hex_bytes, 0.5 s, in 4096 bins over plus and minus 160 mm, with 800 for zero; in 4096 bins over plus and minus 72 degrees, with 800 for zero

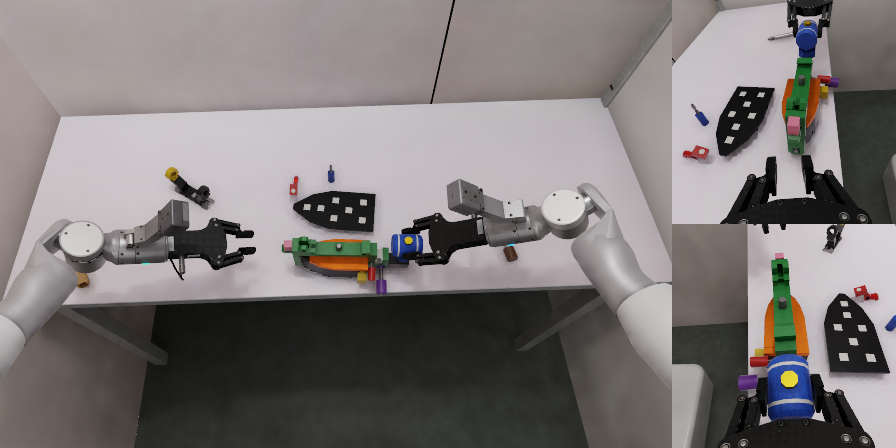R 125 751 357, -87 49 6, 3 -7 100, 40. L -167 742 357, 90 37 21, 18 11 -98, 24. Camera 867, -1 88 47, 100 1 0

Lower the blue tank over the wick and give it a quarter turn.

7A1802835800800800FFF800800800800800800AAE
